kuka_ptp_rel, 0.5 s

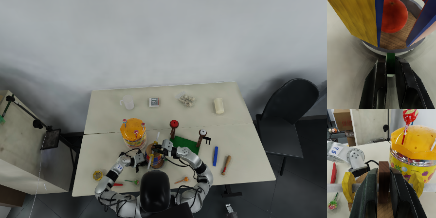R joints -51 -41 7 -26 61 52 28, 282 20 225, 29 95 -15, 96 -29 -2, 10. L joints -43 59 -42 3 -32 13 -54, 270 69 15, 10 -80 -59, -99 -14 2, 9. Camera -106 -13 1159, 57 -3 -82, -5 -100 0

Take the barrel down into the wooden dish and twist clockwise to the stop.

R: PTP_REL {A1 3.60, A2 -2.51, A3 -2.04, A4 -0.76, A5 -0.12, A6 -1.71, A7 2.82}
R: GRIP(0.0)
L: GRIP(0.0)
